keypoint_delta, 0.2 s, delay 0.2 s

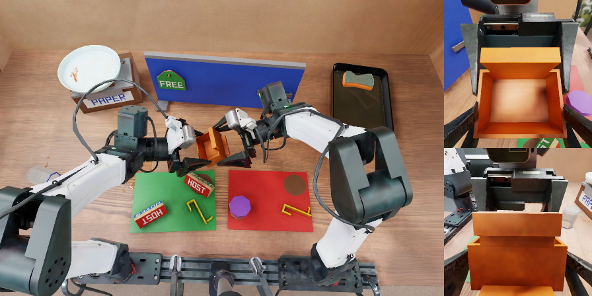R -3 642 329, -94 27 -20, -20 1 98, 94. L -44 645 322, 92 33 19, 20 -2 -98, 76. Camera 799, 1 89 45, 100 -1 0

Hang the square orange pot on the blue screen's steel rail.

R516488510495502504500497514 L500500500492501540508499461
